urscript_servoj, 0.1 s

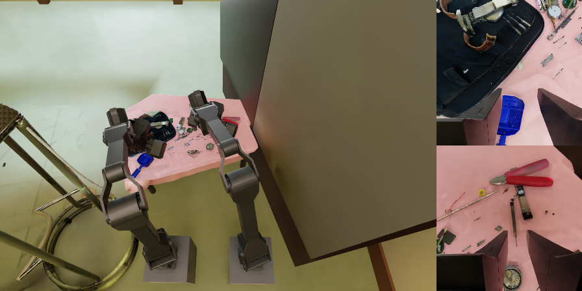R joints 22 119 95 -43 20 40, 472 -15 76, 47 -19 -87, -38 -93 0, 18. L joints 22 99 71 -39 16 36, 382 244 84, 44 -12 -89, -30 -96 -2, 35. Camera -84 -38 873, 51 1 -86, 1 -100 -1
servoj([0.3827, 2.0805, 1.6527, -0.7482, 0.3514, 0.6990]) # right
rq_move(201) # right
servoj([0.3826, 1.7284, 1.2315, -0.6840, 0.2804, 0.6329]) # left
rq_move(152) # left

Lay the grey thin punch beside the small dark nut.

servoj([0.3758, 2.0883, 1.6584, -0.7398, 0.3498, 0.6682]) # right
rq_move(195) # right
servoj([0.3728, 1.7319, 1.2305, -0.6671, 0.2798, 0.6058]) # left
rq_move(153) # left
